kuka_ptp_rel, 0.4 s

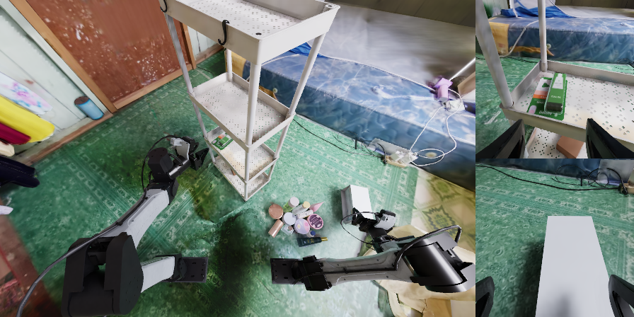R joints -78 133 54 33 -57 -41, 228 -609 160, 90 -18 -39, -20 -98 -1, 98. L joints 4 85 44 27 36 6, 430 161 411, 83 -53 -20, -53 -85 5, 53. Camera 56 -4 927, 53 2 -85, 1 -100 -1

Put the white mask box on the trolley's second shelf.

R: PTP_REL {A1 0.02, A2 3.30, A3 1.17, A4 2.65, A5 0.68, A6 0.50}
L: GRIP(53.2)
